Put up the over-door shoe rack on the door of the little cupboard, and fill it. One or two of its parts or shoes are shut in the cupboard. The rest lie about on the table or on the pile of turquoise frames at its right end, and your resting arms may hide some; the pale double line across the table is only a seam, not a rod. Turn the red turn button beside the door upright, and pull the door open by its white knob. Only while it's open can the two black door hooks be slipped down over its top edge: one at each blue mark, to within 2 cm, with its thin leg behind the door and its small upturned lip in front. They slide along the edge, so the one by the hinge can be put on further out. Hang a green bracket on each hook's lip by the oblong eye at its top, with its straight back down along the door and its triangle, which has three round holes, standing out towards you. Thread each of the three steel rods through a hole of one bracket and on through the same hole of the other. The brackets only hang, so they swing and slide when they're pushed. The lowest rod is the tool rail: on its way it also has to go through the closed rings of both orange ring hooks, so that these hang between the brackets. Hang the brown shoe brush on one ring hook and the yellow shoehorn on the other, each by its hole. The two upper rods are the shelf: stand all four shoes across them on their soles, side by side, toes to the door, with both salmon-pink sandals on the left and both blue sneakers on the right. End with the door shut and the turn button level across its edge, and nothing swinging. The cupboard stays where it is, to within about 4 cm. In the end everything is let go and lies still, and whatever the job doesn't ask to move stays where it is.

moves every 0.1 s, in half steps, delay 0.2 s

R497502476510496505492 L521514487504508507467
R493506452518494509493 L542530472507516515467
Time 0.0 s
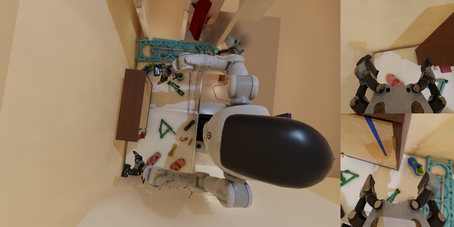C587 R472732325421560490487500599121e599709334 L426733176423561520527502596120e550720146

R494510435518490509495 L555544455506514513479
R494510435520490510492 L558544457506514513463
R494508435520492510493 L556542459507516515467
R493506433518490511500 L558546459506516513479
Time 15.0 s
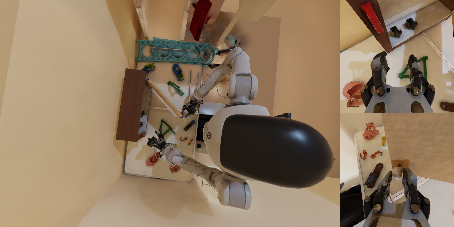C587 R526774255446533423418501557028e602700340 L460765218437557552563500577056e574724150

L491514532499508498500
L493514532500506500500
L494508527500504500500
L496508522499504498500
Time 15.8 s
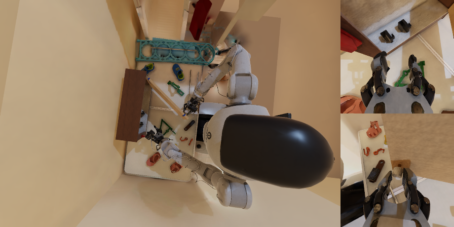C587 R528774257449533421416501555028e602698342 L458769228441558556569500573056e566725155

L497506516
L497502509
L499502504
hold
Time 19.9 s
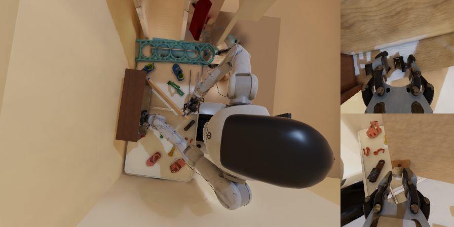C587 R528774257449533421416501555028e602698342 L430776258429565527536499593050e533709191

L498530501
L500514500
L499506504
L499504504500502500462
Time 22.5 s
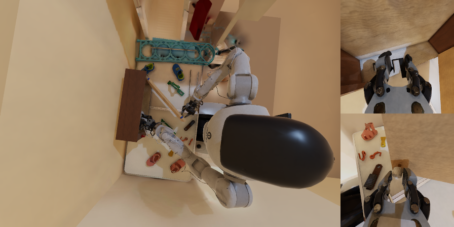C587 R523774253443533424420501560028e603702339 L439758252423537552551486585033e547722166

R462498472500516500490 L518474478514506512490
R460498473500514500490 L521474481514506512490
R447500464500520500490 L527452481523512520490
R461498475498514501490 L519474479514506512490
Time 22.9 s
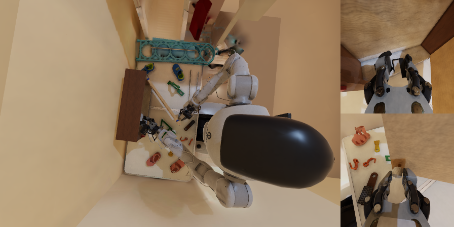C587 R516774246436533431427501568028e603708333 L443751250423521561558482580033e553723159

R487498492498504501532 L519474479514506512490
R497500499500500500532 L527452481522512518490
R501502497501500497525 L530450469524512522490
R507506496501500496507 L533450471524512522490
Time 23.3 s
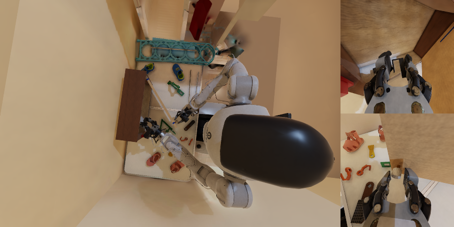C587 R510773243430532436432500574044e603712329 L448742247427503568566479572033e556723154

R526494515499500498500 L531454473523512520490
R547482536 L528456474522510518490
R548488533499498498500 L517472480514508512490
R532464528490500507500 L521470479515508514490
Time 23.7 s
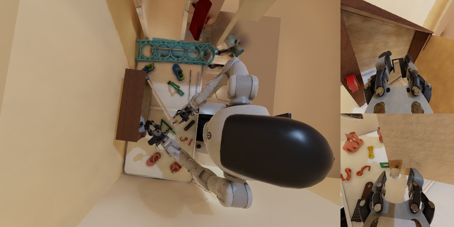C587 R511771246430531436433500574059e603710330 L455731242435479573576478562033e559723148

R519436534482502516500 L530454474523510520490
R511426536481504519500 L536452474524512524490
R508424533479504521500 L536454476522512522490
R505422530478504522500 L539450477522512522490
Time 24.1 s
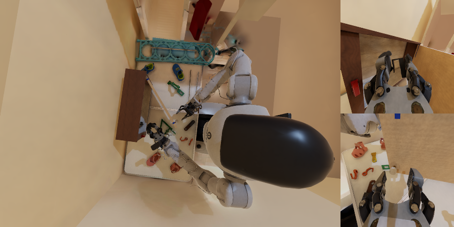C587 R515760253426518435434500575060e607703337 L461721238444460573583480553033e559722145

R503426530479504521500 L541446479522512524490
R503424530479502521500 L546448481523512526490
R503424530479502521500 L551448482523510526490
R501424531479504521500e513490500 L564448490519508527490
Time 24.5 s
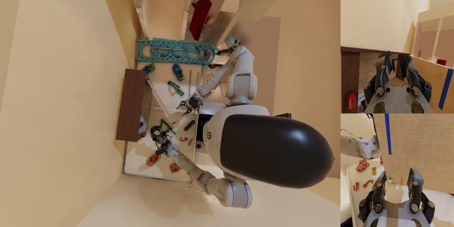C587 R514742261423493437436500577060e608698340 L470709234459439568590488543033e558721144

R501424531478504522500e514496498 L576446495516504531490
R501460516487502511500 L576462508505496523490
R503496501 L569482520497490516490
R505506496 L565488521495490512490
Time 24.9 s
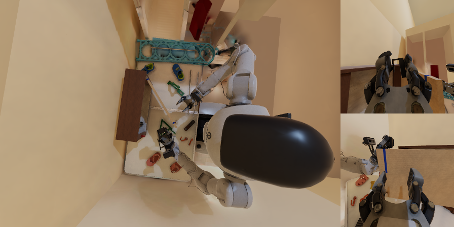C587 R514726267425471441438500579060e609696341 L484698232476425561592502539033e558721144

R505508496 L542492512498494507490
R505508496 L533496511497494503490
R505508496 L531498513495492504490
R505508496 L532498515495494504490
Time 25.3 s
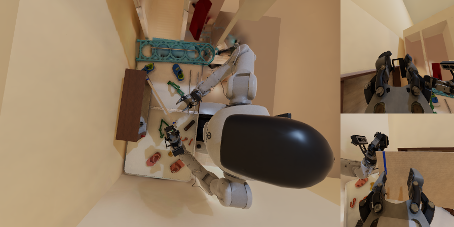C587 R514725268425470441439500579060e609696341 L495696235478425562589511544033e564722142

R505508496 L524498511497494503490
R505508496 L521498508497494503490
R503506497 L517500507
R501504497 L514500506499498503490
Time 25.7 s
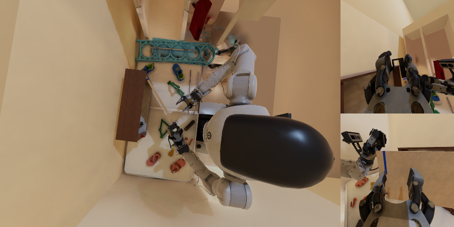C587 R514725268425470441438501579060e609695341 L500695238477426563586515549033e569722141

L513500507499496503490
L513498507498496501490e518500505
L514498506498498501490
L506496500
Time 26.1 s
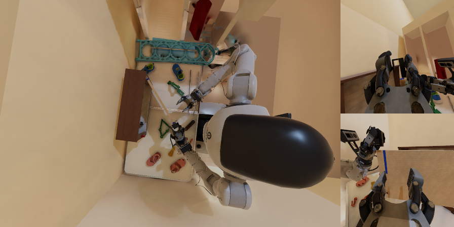C587 R514726267425471441438501579060e609695341 L503695239477427564585517550033e571721141

hold
hold
hold
hold
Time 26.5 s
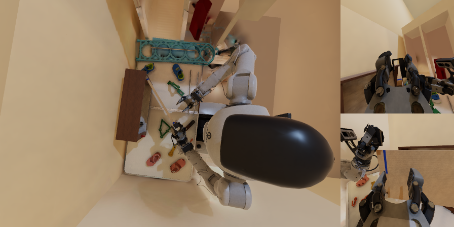C587 R514726267424471441438501579060e609695341 L505695240477427564584518551033e573721141

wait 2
L501506497
L505510494
L505512494
L505514494
L505516494
L505516496
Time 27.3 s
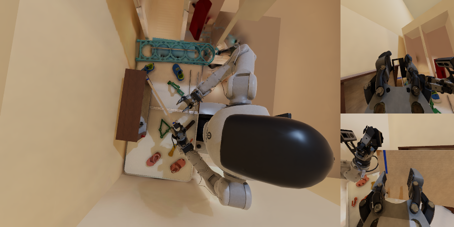C587 R514726267424471441438501579060e609695341 L505696239477427564584518551033e573721141

L505514496
L505514494
L505514494
L501514496
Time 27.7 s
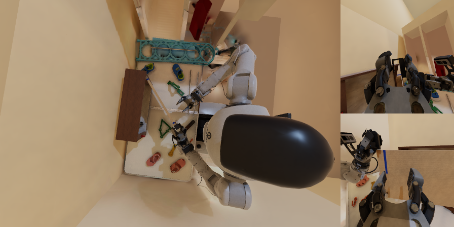C587 R514726267424471441438501579060e609695341 L506698238477427564584518551033e573721141

L497512497
L494512502
L494512506
L496508508
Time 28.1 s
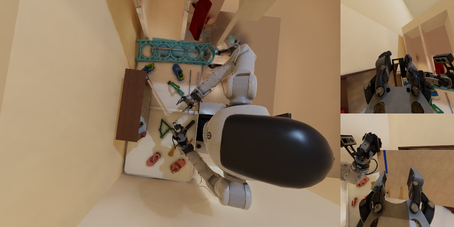C587 R514726267424471441438501579060e609695341 L506700237476427564584518551033e573721141

L497508509
L495510510
L497508509
L497508509
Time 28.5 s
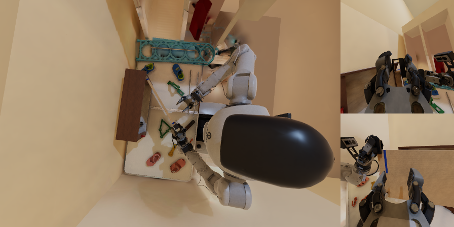C587 R514726267424471441438501579060e609695341 L505702238476427564584518551033e572722142

L497510509
L497510509
L495514512
L500500500500500500490
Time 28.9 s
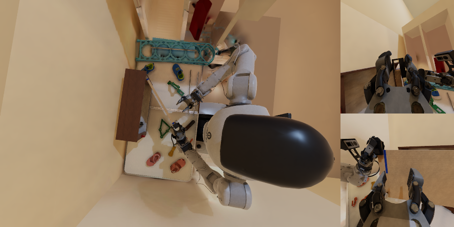C587 R514726267424471441438501579060e609695341 L504703239477426563584517551033e571722144

L500500500
hold
hold
hold
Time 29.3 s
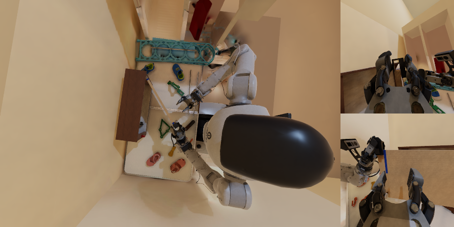C587 R514726267424471441438501579060e609695341 L504703239477426563584517551033e571722144

L497500499
hold
L496506499
L496512501
L497514503
L494520506
L492524509
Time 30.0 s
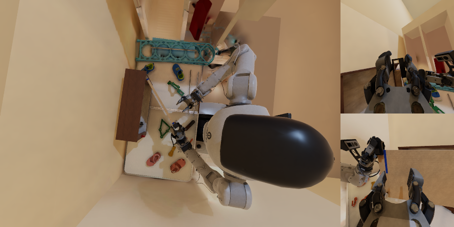C587 R514726267424471441438501579060e609695341 L504703239478425562584517551033e571723145

L500500500500500500490
hold
hold
hold
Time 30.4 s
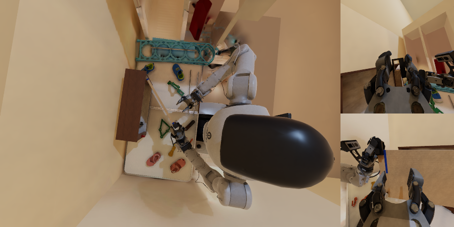C587 R514726267424471441438501579060e609695341 L504703239478424561584517551033e570723146

hold
L497502499503504501490
L495500497503506501490
L494502500
L496506501
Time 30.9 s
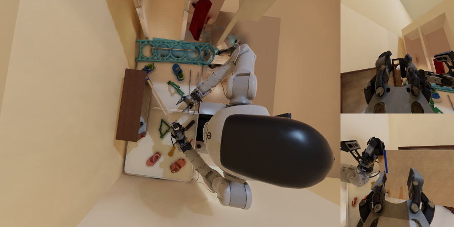C587 R514726267424471441438501579060e609695341 L504703239479424561585517550033e570723146

L496508501
L497510503
L495516506
L494522508
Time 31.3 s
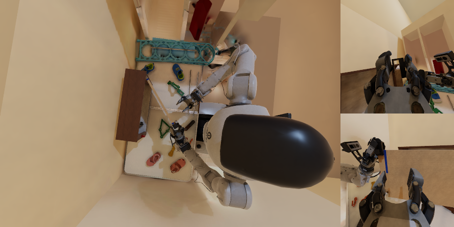C587 R514726267424471441438501579060e609695341 L504703238481423561585517549033e568723146

L494522508
L500500500500500500490
L500500500
hold
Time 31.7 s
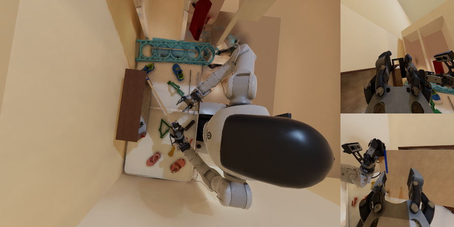C587 R514726267424471441438501579060e609695341 L504704239481422560585517549033e567723148

hold
hold
hold
L498500501500500500517
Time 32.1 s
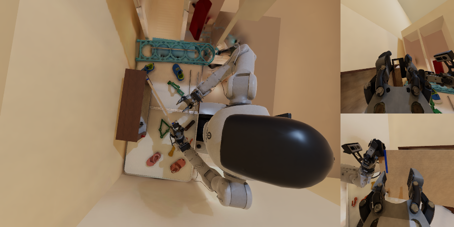C587 R514726267424471441438501579060e609695341 L504704238481422560585517549033e567723148

L498500501500500500517
L501500502500500500514
hold
hold
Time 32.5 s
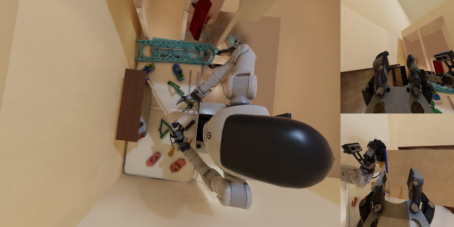C587 R514726267424471441438501579060e609695341 L504705238481422560585517549047e567723147

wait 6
L513498475
L529496451
L529498434497498497500
L525500433496498495500
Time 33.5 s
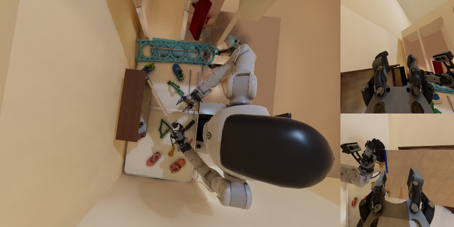C587 R514726267424471441438501579060e609695341 L506704236481422559585517549049e569723145

L484516457491492484500
L448528481488486475500
L462518491491490484500
L462520493491492484500
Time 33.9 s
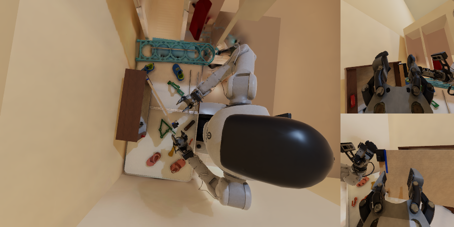C587 R514726267424471441438501579060e609695341 L505707226472427562585512552049e575719136

L443528493486488477500
L458518492491490484500
R502490472500510500500 L467514494494492487500
R503482444500518500500 L461520498490492482500
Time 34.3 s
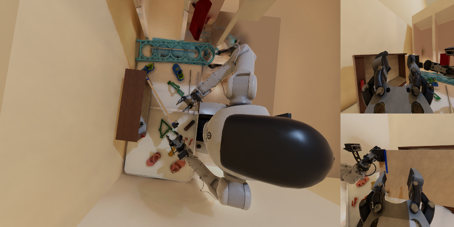C587 R514726267424471441438501579060e610696340 L496712225458437565582505557049e577719135

R511472427496518499500 L457520497490490482500
R508480451496512499500 L472512496494494489500
R504478453496512499500 L470516499492494488500
R500478441500518500500 L459522503488492483500
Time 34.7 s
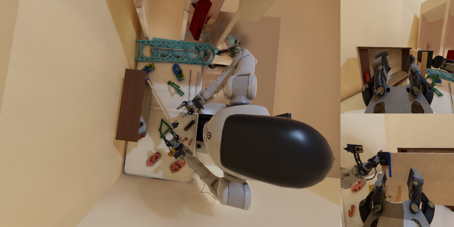C587 R515723258418471450447501585060e614701335 L488717225448447567579499562049e578718135

R501470430498520501500 L454524502488492483500
R486474448496512499500 L450530507486492481500
R470478463 L443534512481490479500
R475484481 L459518509487492485500
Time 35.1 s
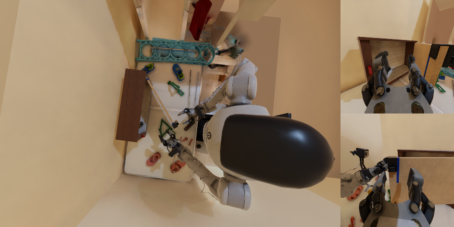C587 R514719246413472460458501591060e617708325 L480723226438461568575495565049e578718135

R478486490501500502493 L462518512489494487496
R475490495501500502493 L452534519483494480500
R480488498 L461524515487496485500
R486494509501500502484 L461522516487496485500
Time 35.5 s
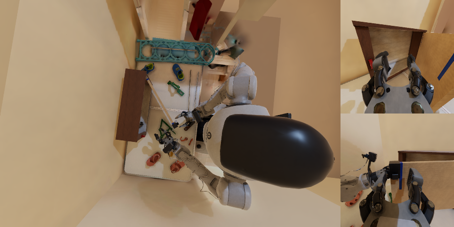C587 R509717242412472461459502591056e615712321 L471731229431478569571493570047e576720137

R487500519500500500484 L453536523481496481500
R489500518500500500490 L462524520486496488500
R496498508 L462528518485494486500
R499496503 L455542523481494479500
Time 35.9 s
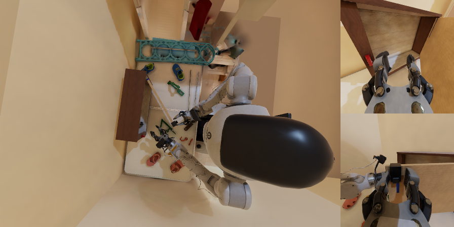C587 R506716244413471461458502591039e614713321 L463738233427496568568493573046e571721141

L464524520487496485500
L462524518487494485500
L454542519481490479500
L465524515488492487500
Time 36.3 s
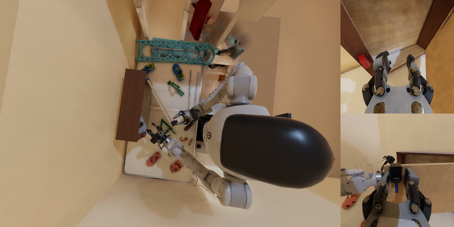C587 R506716244413471461458502591038e614712322 L456746236425513565565493576046e566723146

L465522515488492487500
L455542516481488479500
L447540519480484477500
L447538517480482477500
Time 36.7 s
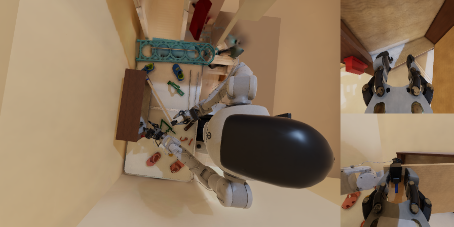C587 R506716244413471461458502591038e614712322 L449755239424531557558495581046e559724153

L451536511482480476500
L452532509485478478500
L470516505492486488500
L475514500494484489500
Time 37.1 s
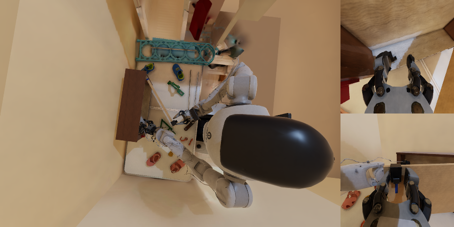C587 R506716244413471461458502591038e614712322 L439764241424552540545497589046e550723165

L472524490491478484500
L476514497494484487500
L479508494497484490500
L481514485496480489500
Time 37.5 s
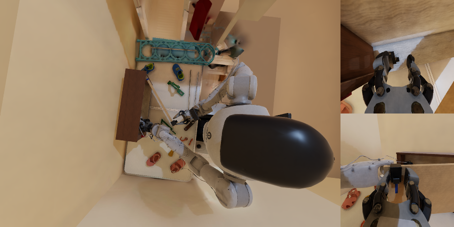C587 R506716244413471461458502591038e614712322 L435768240426561528534499594046e543720173

L482510489497480490500
L487504493498488494500
L492504494498490494500
L490508488498486494500
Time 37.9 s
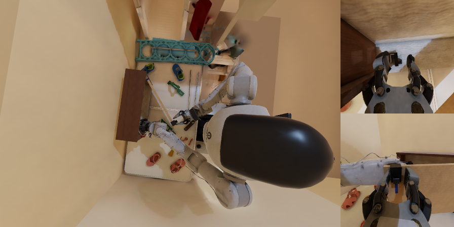C587 R506716244413471461458502591038e614712322 L432770238428567517522499598046e540717179

L487506492498486494500
L487506492498486492500
L489504491500488494500e475484508
L492502494501494497500e483490499
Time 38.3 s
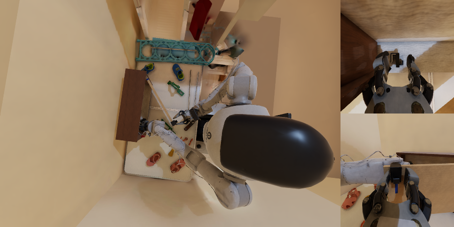C587 R506716244413471461458502591038e614712322 L431772237430571510513500599046e537715183

L494500494
L499500496
hold
hold
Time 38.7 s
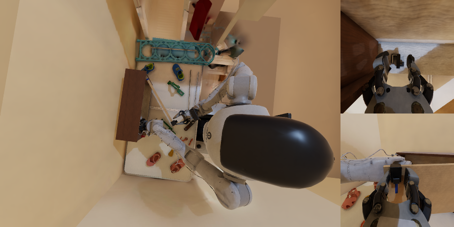C587 R506716244413471461458502591038e613712322 L430772236431572507509499600046e535714184

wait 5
R485500526
R471500553
R477500539
R479502538
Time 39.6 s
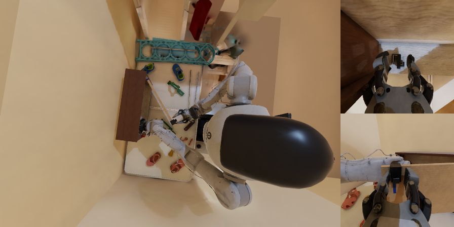C587 R504716248413471461458503591038e613712324 L430772236431572507509499600046e535714183

R472504551
R477502541
R477502539
R470504551 Le490496495
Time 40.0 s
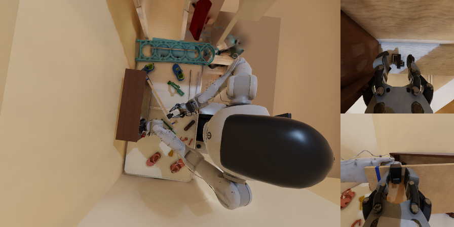C587 R499716257413471461458502591038e611709328 L430772236431572507509499600046e535714183

R477504541 Le489496493
R477504541 L484522495496500501500
R470504551 L477548493498498501500
R477502541 L487538492
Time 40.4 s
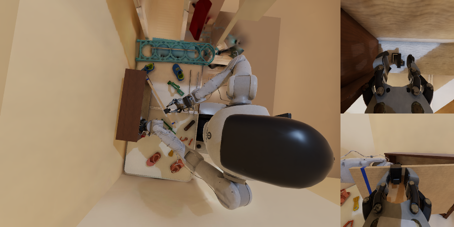C587 R494716265413471461458502591038e609707331 L430774236431572507509499600046e534713183

R477502541 L495528497
R471504553 L493530498
R477502541 L497524497
R477502539 L499508498499498498466
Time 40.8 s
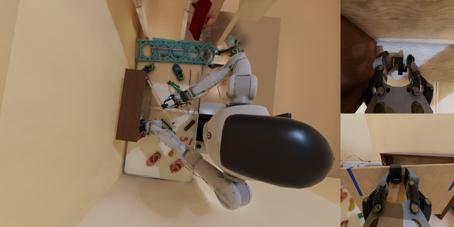C587 R489716274413471460458503591038e607705334 L427781235431572506508500600046e532711186

R470504551 L497500499500498500466
R476504543 L498498501500500500478e491496492
R477504541 L499498503500500500481e491498490
R471504553 L497498499498502501481
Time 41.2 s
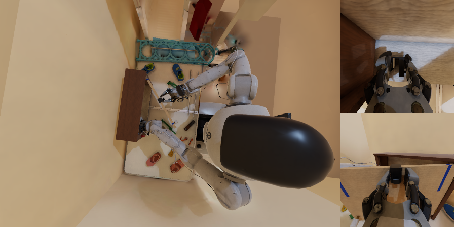C587 R484716283413471461458502591038e604704337 L427783235431572505507499600032e531710187

R476502543 L497498499498502501481
R475502541e492504501
R470502551e487504500
R476502543
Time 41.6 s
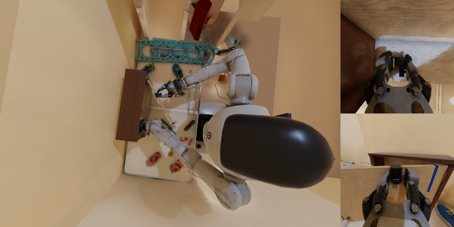C587 R480716291413471460458502591038e601703338 L428783235431573505508500600032e530710186

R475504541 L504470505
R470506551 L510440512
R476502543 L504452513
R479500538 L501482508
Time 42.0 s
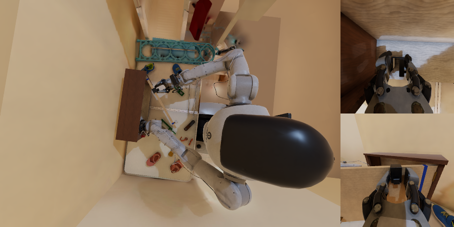C587 R475716299413471460458502591038e599704339 L428780235432573505508501600032e530710185

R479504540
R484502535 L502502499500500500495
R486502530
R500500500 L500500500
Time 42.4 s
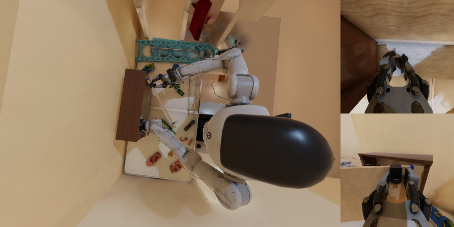C587 R470716307413471460458502591038e596703340 L428775236431572506508500600013e530711183

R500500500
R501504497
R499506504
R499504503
